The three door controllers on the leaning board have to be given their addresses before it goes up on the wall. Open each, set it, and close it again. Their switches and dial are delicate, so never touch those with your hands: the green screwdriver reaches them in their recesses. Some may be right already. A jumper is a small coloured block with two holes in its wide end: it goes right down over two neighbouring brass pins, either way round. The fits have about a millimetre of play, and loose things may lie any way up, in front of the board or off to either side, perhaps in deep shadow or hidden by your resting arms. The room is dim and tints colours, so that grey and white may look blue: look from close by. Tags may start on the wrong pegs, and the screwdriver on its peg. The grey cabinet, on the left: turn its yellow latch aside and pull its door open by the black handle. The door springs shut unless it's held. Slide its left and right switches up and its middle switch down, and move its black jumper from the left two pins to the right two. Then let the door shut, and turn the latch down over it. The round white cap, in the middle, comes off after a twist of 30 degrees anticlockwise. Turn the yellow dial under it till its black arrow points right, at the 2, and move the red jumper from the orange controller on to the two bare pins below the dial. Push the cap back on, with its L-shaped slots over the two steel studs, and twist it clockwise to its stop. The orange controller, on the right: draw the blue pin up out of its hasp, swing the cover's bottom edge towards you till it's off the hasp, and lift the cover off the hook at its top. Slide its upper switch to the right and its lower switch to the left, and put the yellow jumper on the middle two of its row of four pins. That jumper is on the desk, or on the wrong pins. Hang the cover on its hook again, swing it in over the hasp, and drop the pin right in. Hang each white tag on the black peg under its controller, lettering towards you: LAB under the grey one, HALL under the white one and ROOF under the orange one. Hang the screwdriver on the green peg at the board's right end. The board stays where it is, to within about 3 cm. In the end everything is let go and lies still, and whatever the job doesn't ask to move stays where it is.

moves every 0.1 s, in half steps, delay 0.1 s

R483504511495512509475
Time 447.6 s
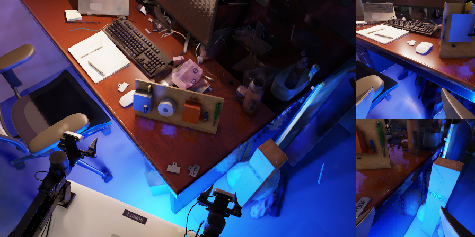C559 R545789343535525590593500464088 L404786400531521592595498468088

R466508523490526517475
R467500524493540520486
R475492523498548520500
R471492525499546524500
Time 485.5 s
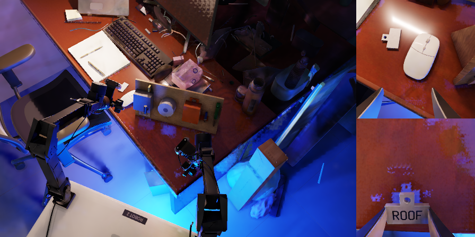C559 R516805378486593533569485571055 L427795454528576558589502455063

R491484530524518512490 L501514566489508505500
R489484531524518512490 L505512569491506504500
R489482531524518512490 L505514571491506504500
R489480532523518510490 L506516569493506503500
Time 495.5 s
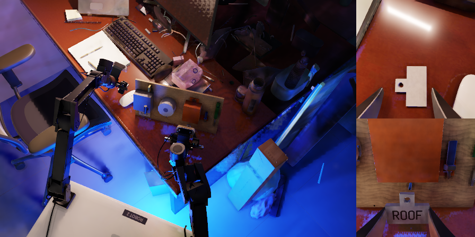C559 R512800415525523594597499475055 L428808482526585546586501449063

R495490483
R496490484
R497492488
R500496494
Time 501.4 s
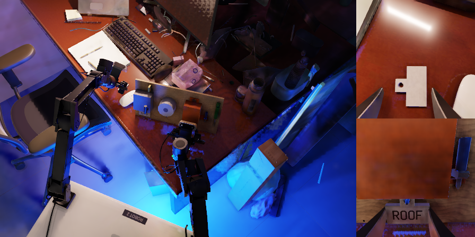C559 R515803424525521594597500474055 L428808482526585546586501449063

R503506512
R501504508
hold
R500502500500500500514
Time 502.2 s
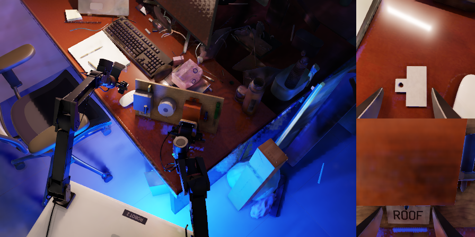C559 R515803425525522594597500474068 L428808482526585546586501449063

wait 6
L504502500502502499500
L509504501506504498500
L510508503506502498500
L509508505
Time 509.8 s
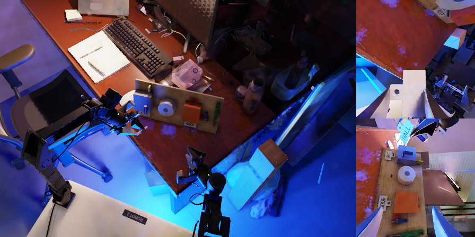C559 R509773376446503584499400503068 L463777397569571487572432513044

R498496473503484471500 L535484449464494497490
R494490470504482468500 L548480437455494497490
R491498473502482469500 L548482437454494497490
R480508498500486478500 L549486445453494502490
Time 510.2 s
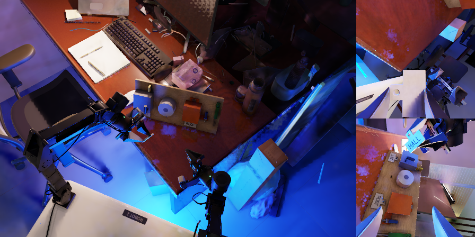C559 R508771371440509580481402498068 L470775388571566474571436529044

R468512522497492488500 L552486453455494501490
R479510522498498494500 L553490461454494504490
R496506510 L552490464455496506490
R502504504 L556492473455496506490
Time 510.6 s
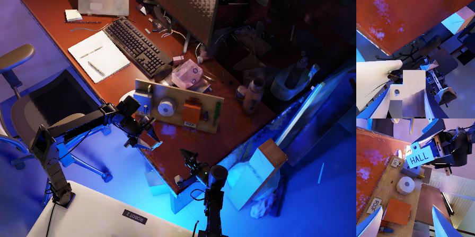C559 R504772374438513577476403497068 L481774380570559459571447547044

R502504504 L556494477455496507490
R501502502 L555498491458498508490
L547498498463500509490
L537500500469500508490
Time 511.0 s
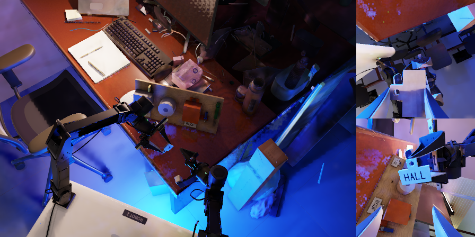C559 R504772374438513577476403497068 L491774379568551448572463558044

L517500495479500506490
L516498496483500505490
L516496498482500503490
L516498498482502503490
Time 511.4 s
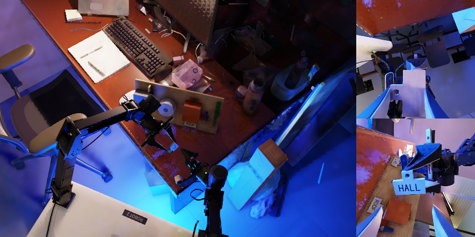C559 R505772374438513577476403497068 L496775380567547443573471562044

L513498495484502504490
L513496495484502504490
L513496495484500504490
L512498497484500504490
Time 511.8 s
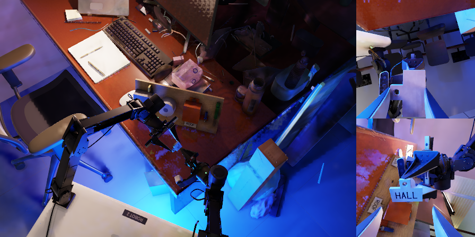C559 R505772374438513577476403497068 L499775380566544440573477564044

L509496496488500503490
L504496494492502501490
L500494494494502500490
L498494494
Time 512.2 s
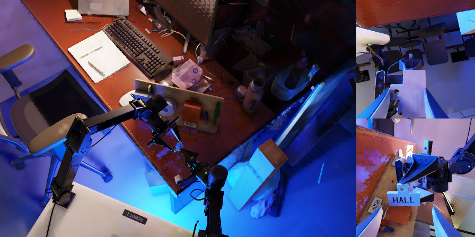C559 R505772374438513577476403497068 L500776380566543438574480565044

L498494494
L498496494
L498496494
L498496496
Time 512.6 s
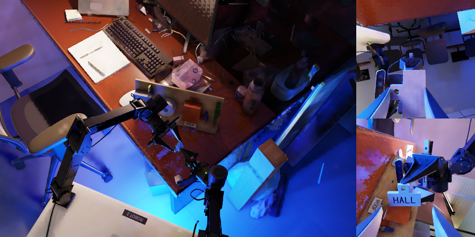C559 R505772374438513577476403497068 L500775380566543438574480565044

L498498496
L498498496
L498498496
L498498496
L498498496
L498498496
L498498496
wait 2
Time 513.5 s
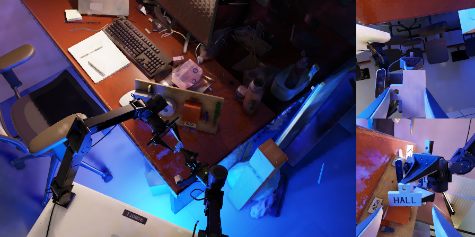C559 R505772374438513577476403497068 L500775380566542437574481565044

hold
R501508508500496500500
R504514516500494500500
R495510519
R485502517
R483498516
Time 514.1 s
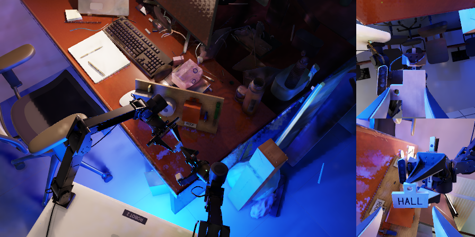C559 R504774377436514576476403498068 L500775380566542437574481565044

R492500512
R494500511
R494500511
R490500513
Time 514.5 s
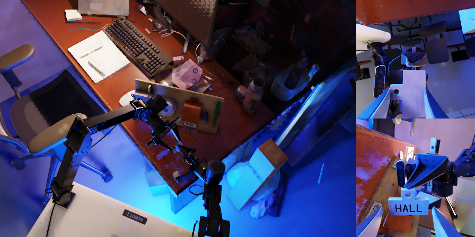C559 R502775379436514576476403497068 L500775380565542437574481565044

R490500513
R492500512
R497498508
hold
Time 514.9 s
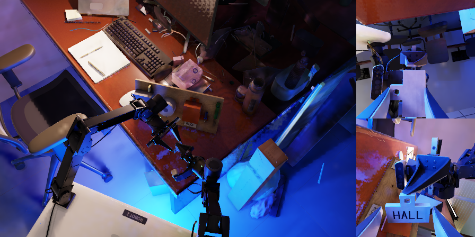C559 R500775381436514576476403497068 L500775380565542437574481565044

hold
hold
R498500501500500500460
R500500500500500500460
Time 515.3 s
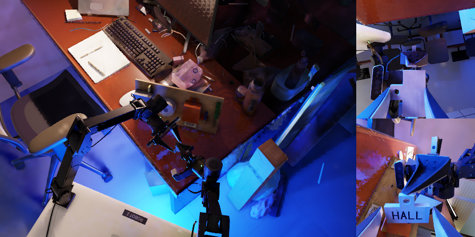C559 R500775381436514576476403497055 L500775380565542437574481565044

R500500500500500500460
R500500500500500500460
R500500500500500500460
hold
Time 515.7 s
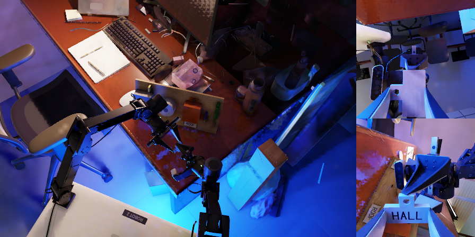C559 R500775381436514576476403497055 L500775380565542437574481565045

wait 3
L500500500500500500522
L500500500500500500522
L500500500500500500519
hold
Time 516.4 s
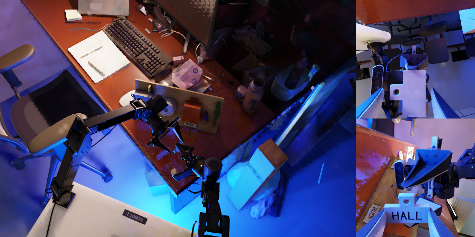C559 R500775381436514576476403497055 L500775380565542437574481565065

hold
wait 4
L480488519
L459474538
L446468552
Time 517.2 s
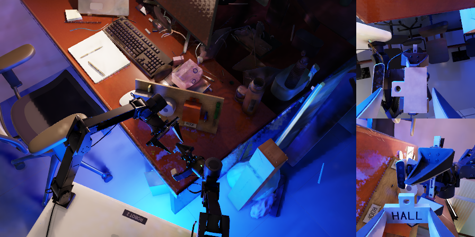C559 R500775381436514576476403497055 L497772382566541437574481565065

L461486536
R496506510496508512490 L460496523514504503500
R491512521492516527490 L454494525528506504500
R489514526488522535490 L449498529541506505500
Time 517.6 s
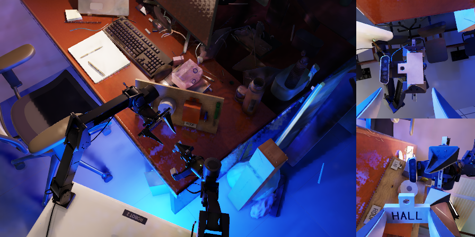C559 R499777383438512578482402501055 L489769388565546439575478563065

R492508529489526537490 L451502529545506505500
R494506528492526538490 L457506522547506505500
R494508528490526539490 L457510522548506506500
R494508528490526539490 L459510526548506506500
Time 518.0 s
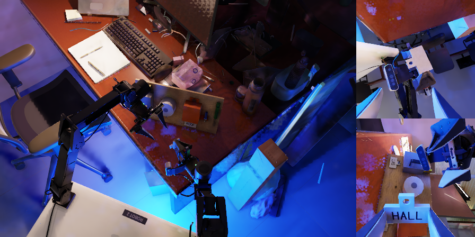C559 R497780388449505586505401509055 L481768392562562451577464552065

R496508528490526539490 L459508527550506506500
R496508528490526539490 L459510527548506506500
R496506528492526538490 L458508530549506504500
R496508528492526538490 L458508530549506504500
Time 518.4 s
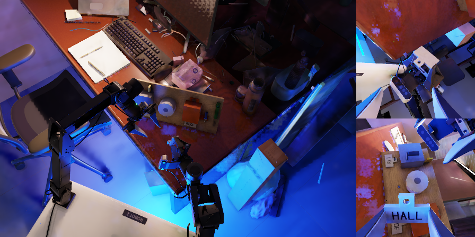C559 R494783393461502592529405515055 L474769395559574468580453538065

R496510528490526539490 L461506531550504506500
R496508528491526541490 L461504531550504506500
R496510528491526541490 L462504533550506506500
R498512527490526539490 L460504534550506506500
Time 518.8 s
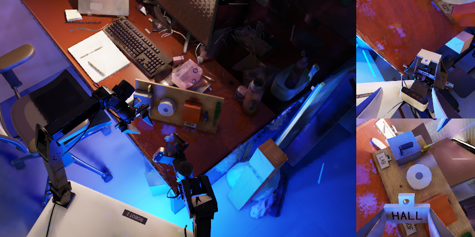C559 R492785399475501597552416515055 L466769399557581487582446521065

R498512527490526539490 L460504534550504506500
R497514525490526539490 L461502536550504506500
R495518526487524538490 L463500537550504506500
R495520526487524538490 L461500537550504506500
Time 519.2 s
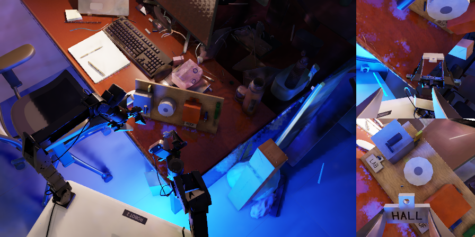C559 R490787404489503599572431510055 L459769402555583508583445504065

R497520525487526538490 L461500536552504505500
R496522523485526538490 L461498536552504505500
R496522523485526538490 L461496537552504507500
R495524524487524538490 L462494539552504507500
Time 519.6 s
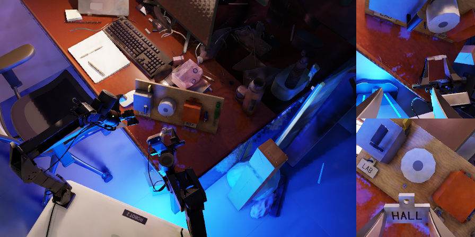C559 R488790409503510599587450503055 L452769405554579529584448486065

R495526524487524538490 L461494537552504505500
R494524522487524538490 L461492537550504506500
R496522521487526538490 L461490537550504506500
R496524521485526538490 L461490537552502507500
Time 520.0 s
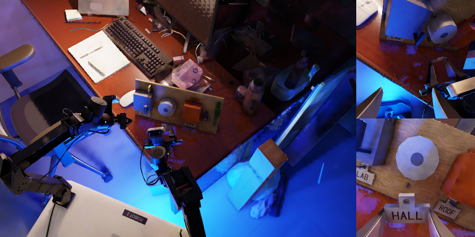C559 R486794414514519597595471492055 L445769409554570547584455469065

R496524521485526537490 L461490536552502507500
R496526521487526536490 L461486536552502505500
R494526522487526536490 L461484536552502505500
R502526525491518525490 L466484533547502505500
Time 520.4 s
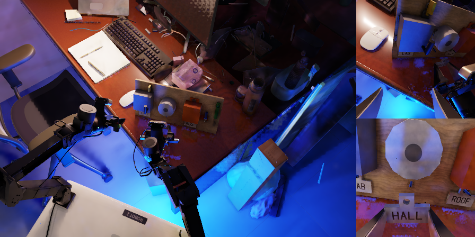C559 R484797419522531592598493479055 L437769413555555563584468456065

R509522527495510513490 L475486528539502506500
R514518524496506506490 L479486524532502504500
R511510521 L484486519527500502500
R505504513 L489488515518500501500
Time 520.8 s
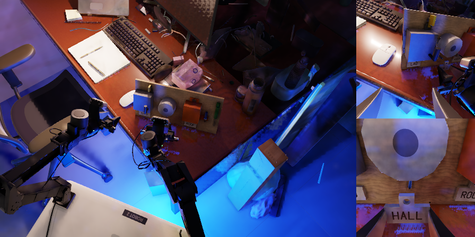C559 R485800424524535590597498475055 L433769416555544571583478449065

R502502506 L489488515518500501500
L485490515520498502500
L483490516522498502500
L483488518522500502500
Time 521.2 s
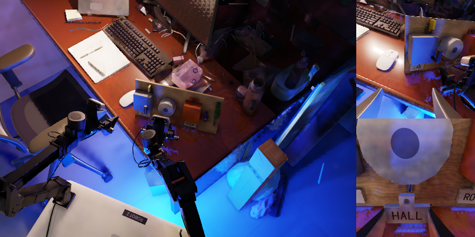C559 R485801424524535590597499475055 L431768417556538573583482446065

L483488518522500502500
L486488514519498503500
L492488512512498502500
L496490510509498501500
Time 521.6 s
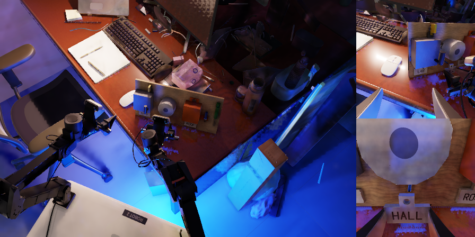C559 R486801425524535590597498474055 L429768418557533575582487444065

L497492508507496501500
L495494509505496502500
L493494509505496502500
L495494509
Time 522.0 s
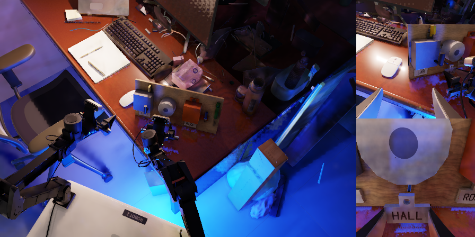C559 R486801425524535590597498474055 L429767418557532576582488444065

L495494509
L495494509
L495494509
L495494509
L495494509
L497494508
L499496507
L500496504
L499496503
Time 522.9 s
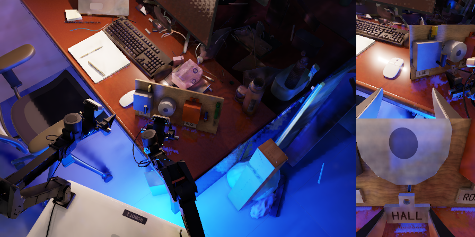C559 R486801425524535590597498474055 L429767419556532577582489444065

L499496503
L499496503
L499496503
L499496503
L499496503
L499496503
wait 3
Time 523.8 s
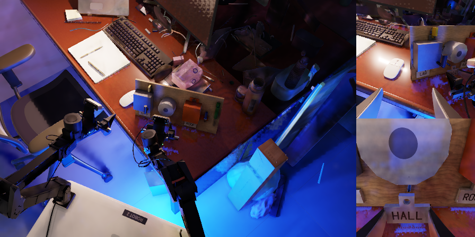C559 R486801425525535590597498474055 L429767419556531577583489445065

hold
R502502506
R502504510502502499490
R503506514
R503506514503500501490
R503502514
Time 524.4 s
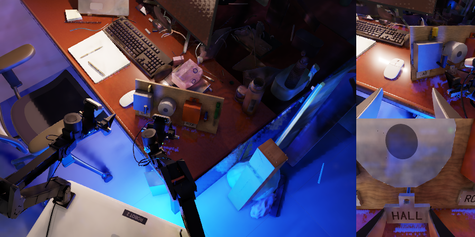C559 R487802427526535590596498473055 L429767419556531577583489445065

R501502513
R496504512
R499504513
R497502510
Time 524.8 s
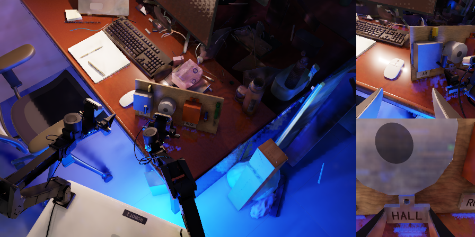C559 R487802429526534590596499473055 L429767419556531577583489445065

R498500505
R496500502
R496500502
hold
hold
R496500502
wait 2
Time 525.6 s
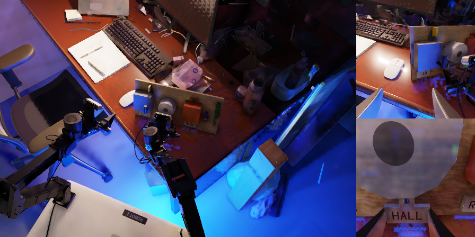C559 R487802429526534590596499473055 L429767419556531577583489445065

hold
hold
hold
R500502506
R503504512
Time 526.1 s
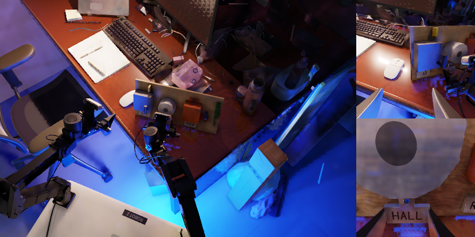C559 R487802430525534591596499474055 L429767419556531577583489445065

R505506511
R505506511
R503504512
R503504512
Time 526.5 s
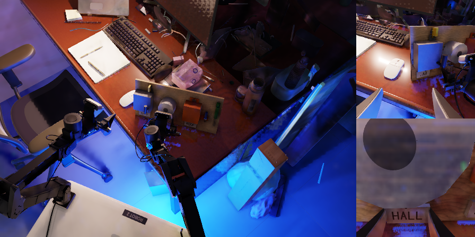C559 R488803432525534591596500474055 L429767419556531577583489445065

R500504506
hold
R500502500499500498514
R500502500499500498514
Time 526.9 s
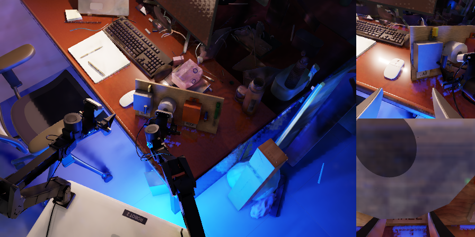C559 R488804433525534591596499474056 L429767419556531577583489445065

R499502498499500498512
hold
hold
hold
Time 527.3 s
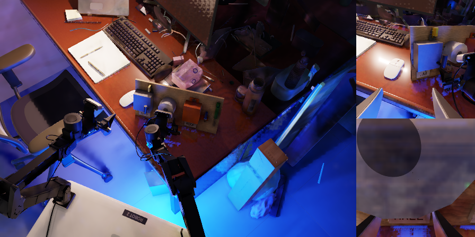C559 R488804433525534591596499474067 L429767419556531577583489445065

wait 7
R496488474
R491478445
R489470453
R511460463510498504460
R536460462514498503460
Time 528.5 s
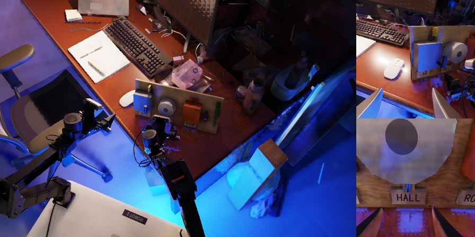C559 R487802423525534591597498475054 L429767419556531577583489445065

R551452466518496501468
R559448474520494501488
R562450477520492501500
R562454483520492501500
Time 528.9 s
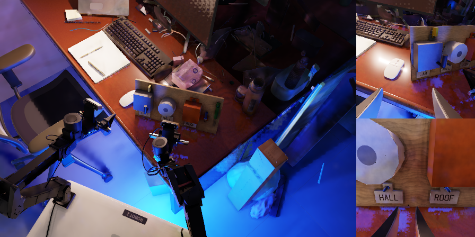C559 R499795417524525594597500476023 L429767419556531577583489445065

R562454488520490501500
R565456489520490501500
R539468495515492500500
R537470500515492500500
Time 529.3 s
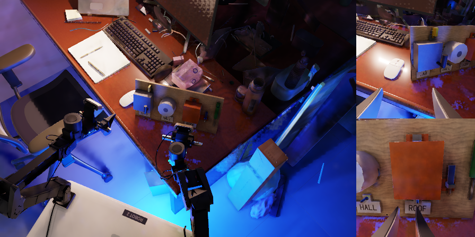C559 R511789414521515597598502478023 L429767419556531577583489445065

R548470502515492500500
R565466501517492500500
R542472502513494499500
R529478508513492499500
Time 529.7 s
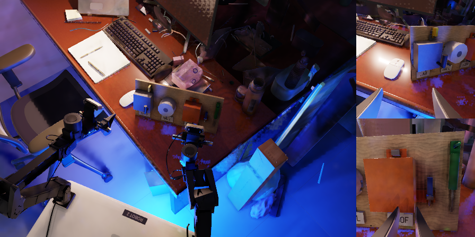C559 R522785415519508598598504481023 L429767419556531577583489445065

R528482515511492500500
R535486516510494498500
R528490515508494499500
R515492509506494500500
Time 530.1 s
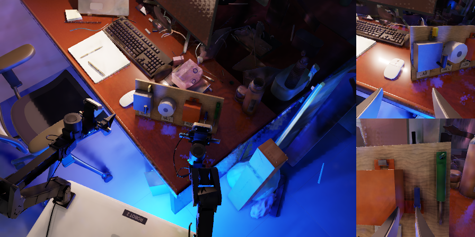C559 R528783417517503599599504483023 L429767419556531577583489445065

R507494512504496500500
R504498516
R502502516
R504502516
